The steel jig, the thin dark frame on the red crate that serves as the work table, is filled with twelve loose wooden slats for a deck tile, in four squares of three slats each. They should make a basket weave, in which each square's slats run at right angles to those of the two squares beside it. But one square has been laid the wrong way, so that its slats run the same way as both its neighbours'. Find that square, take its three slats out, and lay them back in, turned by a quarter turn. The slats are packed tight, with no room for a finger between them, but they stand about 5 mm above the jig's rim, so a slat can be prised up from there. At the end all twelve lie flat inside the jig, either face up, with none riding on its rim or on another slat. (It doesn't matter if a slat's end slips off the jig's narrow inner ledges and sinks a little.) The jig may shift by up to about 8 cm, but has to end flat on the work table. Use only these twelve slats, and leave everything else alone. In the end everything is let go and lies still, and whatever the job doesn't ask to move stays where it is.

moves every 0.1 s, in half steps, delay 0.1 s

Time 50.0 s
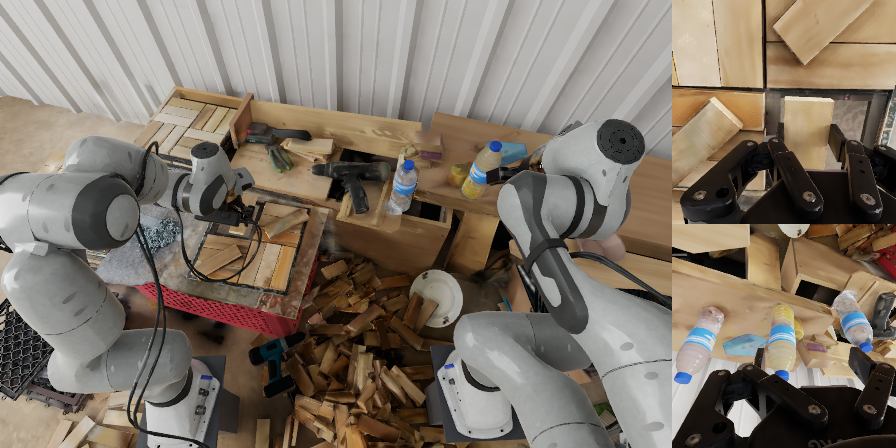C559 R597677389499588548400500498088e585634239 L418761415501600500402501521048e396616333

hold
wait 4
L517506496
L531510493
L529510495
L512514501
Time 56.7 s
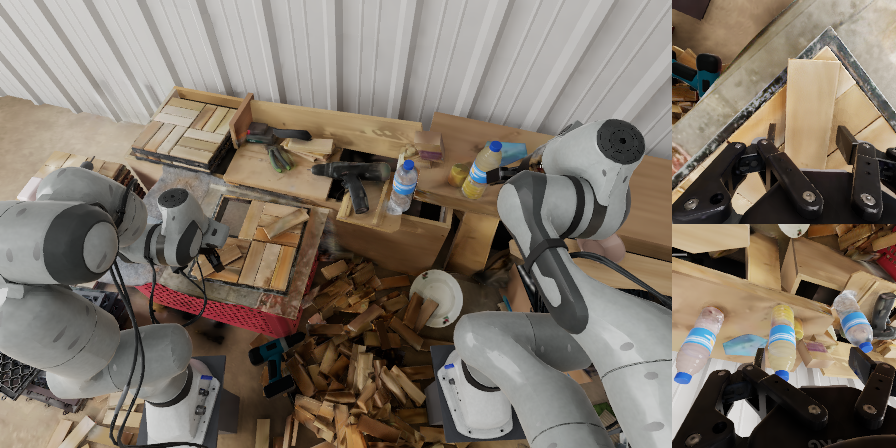C559 R597677389499588548400500498088e585634239 L404766383501600500446501584064e396609316

L500504502
L500502504500500500460
L500502502500500500460
L500502502500500500460
L500502502500500500460
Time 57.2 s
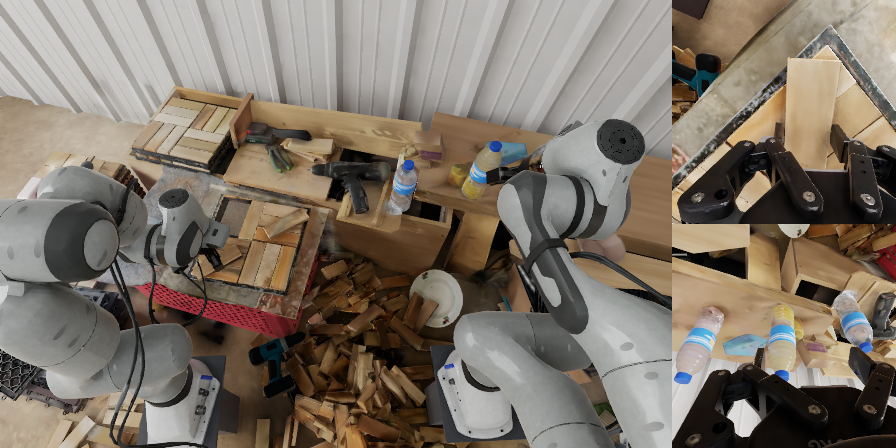C559 R597677389499588548400500498088e585634239 L404766383501600500446500584048e395609317

L500500502500500500460
L500500502500500500460
L500494500500500500460
L500488500
L500480500
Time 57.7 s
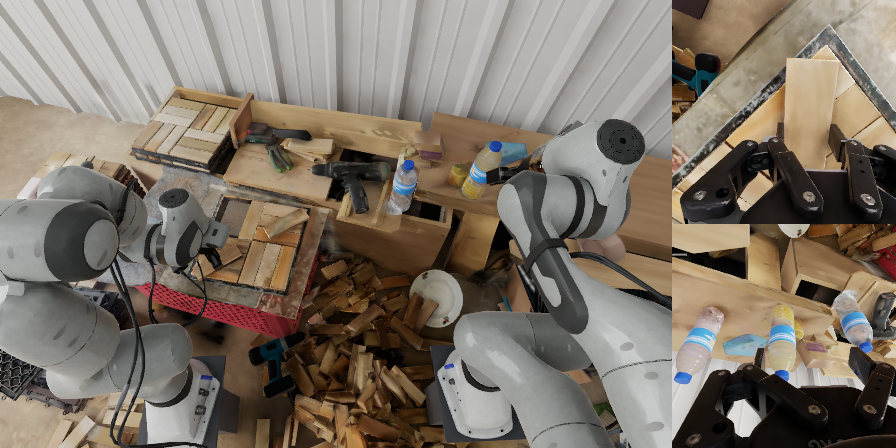C559 R597677389499588548400500498088e585634239 L404766383501600500445500584048e396609316

L500472498
L500482498
L502492496
hold
hold
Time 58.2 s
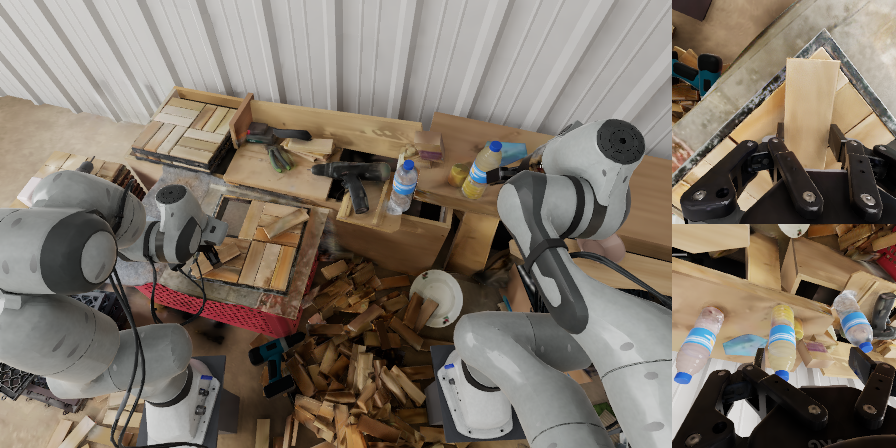C559 R597677389499588548400500498088e585634239 L403763383501600500445500584048e397608312

hold
hold
hold
hold
hold
L505500525500486500490
